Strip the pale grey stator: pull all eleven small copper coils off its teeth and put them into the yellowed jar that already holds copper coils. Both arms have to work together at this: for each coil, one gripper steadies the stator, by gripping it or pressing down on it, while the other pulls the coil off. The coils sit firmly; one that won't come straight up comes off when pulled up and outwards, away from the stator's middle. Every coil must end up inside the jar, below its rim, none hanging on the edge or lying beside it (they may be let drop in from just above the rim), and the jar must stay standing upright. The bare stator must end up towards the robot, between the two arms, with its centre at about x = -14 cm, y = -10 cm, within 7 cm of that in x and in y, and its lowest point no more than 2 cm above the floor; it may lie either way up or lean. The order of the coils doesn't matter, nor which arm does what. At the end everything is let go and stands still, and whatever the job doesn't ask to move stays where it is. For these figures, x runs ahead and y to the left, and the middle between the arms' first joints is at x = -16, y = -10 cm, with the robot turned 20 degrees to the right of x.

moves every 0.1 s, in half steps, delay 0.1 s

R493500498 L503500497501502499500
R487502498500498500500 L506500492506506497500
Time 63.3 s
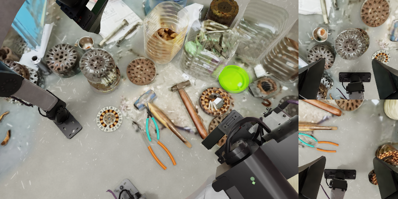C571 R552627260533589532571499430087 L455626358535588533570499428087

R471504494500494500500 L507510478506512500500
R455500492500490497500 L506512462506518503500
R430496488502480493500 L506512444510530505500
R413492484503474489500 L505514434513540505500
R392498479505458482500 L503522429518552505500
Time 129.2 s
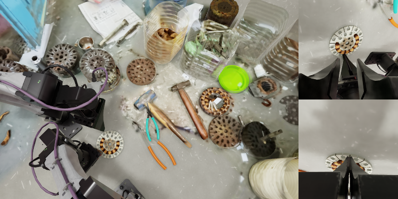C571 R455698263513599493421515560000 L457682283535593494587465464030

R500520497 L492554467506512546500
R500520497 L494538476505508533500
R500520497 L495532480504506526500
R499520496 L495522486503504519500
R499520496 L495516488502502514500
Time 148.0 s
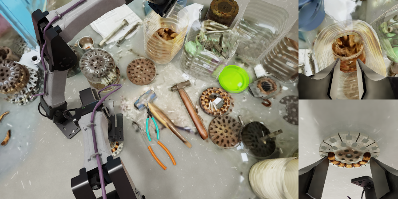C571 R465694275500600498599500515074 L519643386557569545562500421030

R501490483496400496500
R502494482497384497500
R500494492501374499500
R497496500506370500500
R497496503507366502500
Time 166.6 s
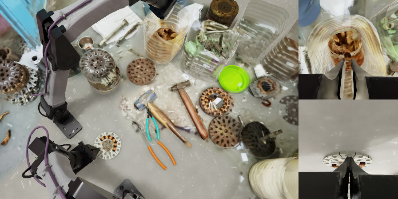C571 R452698266517598514440499580000 L520648384555573541562498421011

R506518495 L497462511510500493490
R506518495 L497462511510500493490
R506518495 L498462513510500493490
R506520495 L498462513510500493490
R506518495 L498462513510500493490
R506518495 L498462513510500493490
R506518495 L498462513510500493490
R506518495 L498464513510500493490
R506518495 L497470511509500495490
R506518495 L497474508506498495490
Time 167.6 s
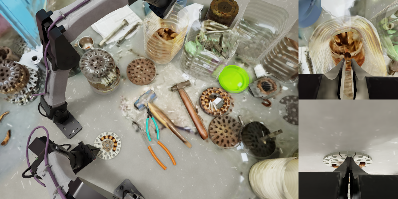C571 R452698266517598514440499580000 L519647385555572542561499421011

R506518495 L500474506506498495490
R506518495 L500474506506498495490
R506518495 L498476504506498495490
R506518495 L498478504506498495490
R506520495 L498478504506498495490
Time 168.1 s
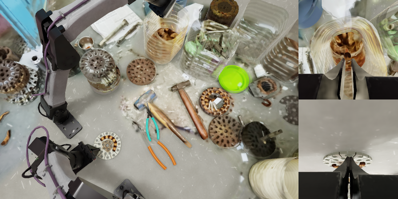C571 R452698266517598514440499580000 L519646385555572542561499421011

R506518495 L498478504506498495490
R506518495 L498478504506498495490
R506518495 L498478504506498495490
R506518495 L498480504504500496490
R506520495 L500480503504500496490
R506518495 L500482503504500496490
R506518495 L501482501504500496490
R506518495 L501482501
R506518495 L501482501
R506518495 L501482501
R506518495 L501482501
R506520495 L500482500
R506518495 L500488500
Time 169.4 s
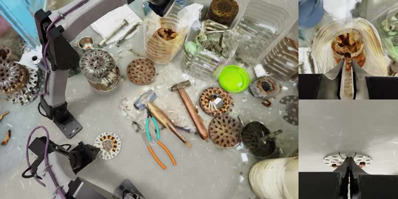C571 R452698266517598514440499580000 L519644385556570544562500421011

R506518495 L500494500
R506518495
R506518495 L500508500
R506518495 L500508500
R506518495 L500508500
R506518495 L500508500
R506518495 L500508500
R506518495 L500508500499500501520
R506518495 L500508500499500501520
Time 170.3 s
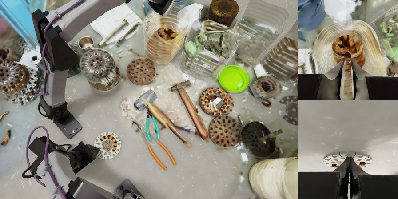C571 R452698266517598514440499580000 L519642385557569545562500421013

R506518495 L500508500499500501517
R506518495 L500508500
R506518495 L500508500
R506518495 L500508500
R506518495 L500508500
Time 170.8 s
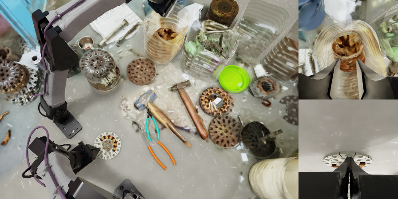C571 R452698266517598514440499580000 L519642385557569545562500421030

R506518495 L495502494
R506518495 L488496489499500499500
R506518495 L474490475
R506518495 L464482463497498497500
R506518495 L449470447495494494500
R506518495 L440466433492492491500
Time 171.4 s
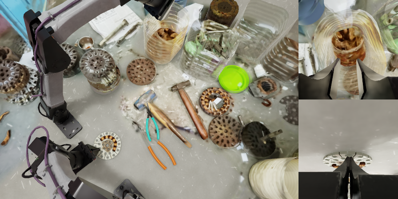C571 R452698266517598514440499580000 L513642381556570544562500421030

R506518495 L425472409482484486500
R506518495 L419478390475478482500
R506518495 L415490361463468474500
R506518495 L416498342455460468500
R506518495 L425516319442458463500
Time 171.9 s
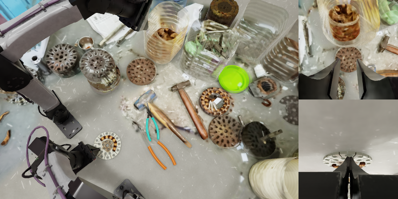C571 R452698266517598514440499580000 L493637359557570543572483432030

R506518495 L433526313434454460500
R506518495 L443546309425456462500
R506518495 L450562308420460465500
R506518495 L457580310415470477500
R506518495 L461588314414476489500
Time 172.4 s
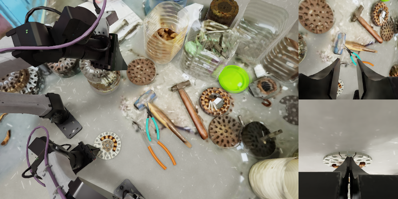C571 R452698266517598514440499580000 L479644320568568528573443461030

R506518495 L469608320420488513500
R506520495 L470628324428496533500
R506518495 L469642341449506557500
R506518495 L466646353467514571500
R506518495 L477630380487518572500
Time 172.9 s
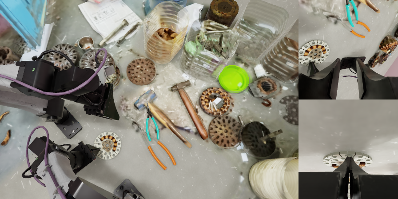C571 R452698266517598514440499580000 L474665285556583494580445476030

R506518495 L482616403501520567500
R506520495 L484600428509516557500
R506518495 L489582443510514547500
R506518495 L491568460512510540500
R506518495 L487564474512506537500
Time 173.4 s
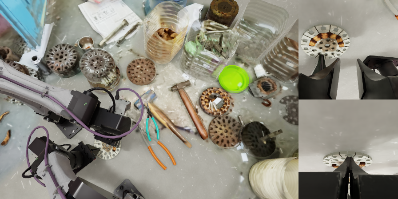C571 R452698266517598514440499580000 L471687271519598493590480462030

R506518495 L485548484510504529500
R506518495 L485536489507502523500
R506518495 L483520494505500517500
R506518495 L482510498504500513500
R506518495 L482508498504500513500
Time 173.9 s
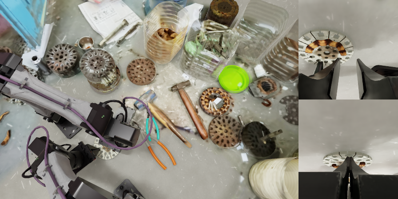C571 R452698266517598514440499580000 L471693269511599496591488460030

R506518495 L480508496504500513500
R506518495 L480508496504500513500
R506518495 L480508496504500513500
R506518495 L480506496504500513500
R506518495 L480508496504500513500
R506518495 L482506498504500513500
R506518495 L483506499505500512500
R506518495 L482506501504500513500
R506518495 L482508501504500513500
R506518495 L482508501504500513500
R506518495 L482508501504500513500
R506518495 L482508501504500513500
R506520495 L477514502504500513500
R506518495 L471520504504502513500
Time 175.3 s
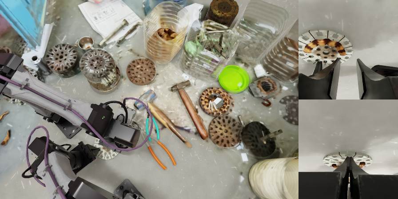C571 R452698266517598514440499580000 L471693269510599496591489460030

R506518495 L469518504505502512500
R506518495 L467520505504502513500
R506520495 L464524505505502514500
R506520495 L461526508505502514500
R506518495 L473524503505502514500
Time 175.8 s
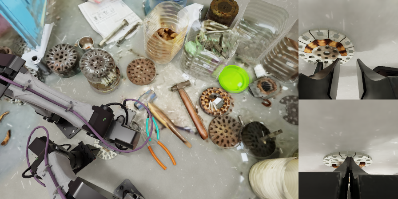C571 R452698266517598514440499580000 L470694268509600497591491459030

R506518495 L486522499504502513500
R506518495 L489526499505500514500
R506518495 L493524498505500514500
R506518495 L497512500503500506500
R506518495 L497508503501500501500
